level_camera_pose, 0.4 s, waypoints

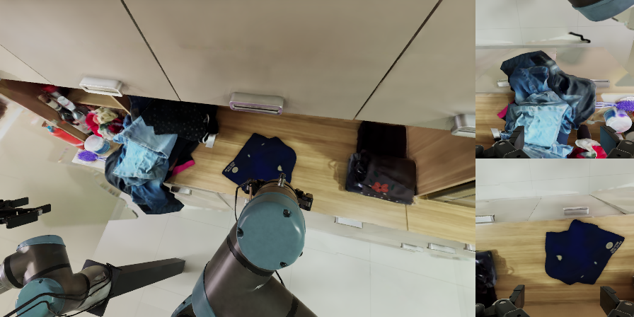R 46 519 133, 12 91 40, -95 0 30, 87. L -669 542 110, 16 86 48, -97 3 25, 88. Camera 876, -11 92 39, 99 12 0
R512630283512591540405500530087 L333635278516586548403503525088

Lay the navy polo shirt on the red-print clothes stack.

R528667311512593534406499534087
